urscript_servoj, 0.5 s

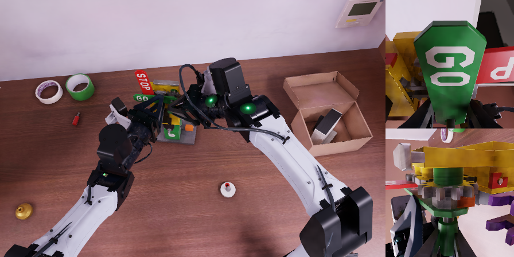R joints 22 97 88 -30 -38 60, 390 26 291, 34 80 -49, -13 -47 -87, 13. L joints -21 83 46 35 11 -88, 417 59 288, 85 -53 -3, 2 -4 100, 28. Camera -1 1 919, 47 -3 -88, -9 -100 -2
servoj([0.3839, 1.6891, 1.5402, -0.5200, -0.6597, 1.0524]) # right
rq_move(220) # right
servoj([-0.3730, 1.4509, 0.7943, 0.6157, 0.1956, -1.5352]) # left
rq_move(179) # left

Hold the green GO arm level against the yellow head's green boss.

servoj([0.3765, 1.6819, 1.5302, -0.5230, -0.6669, 1.0461]) # right
rq_move(255) # right
servoj([-0.3663, 1.4471, 0.7980, 0.6086, 0.2029, -1.5348]) # left
rq_move(145) # left
